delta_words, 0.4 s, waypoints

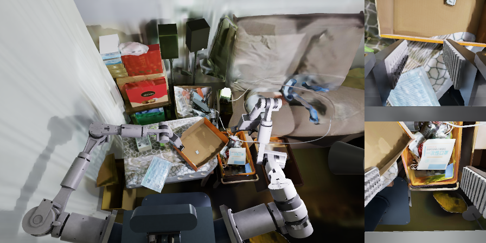R 346 1079 484, -3 100 -3, 100 3 5, 81. L -28 1163 440, 20 98 4, 73 -12 -68, 39. Camera 1331, 0 88 47, 100 0 0

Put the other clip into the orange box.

R right 0 tipaway 0 L left 70 down 106 near 5 tipnear 4 ccw 19 tipleft 8 open 1
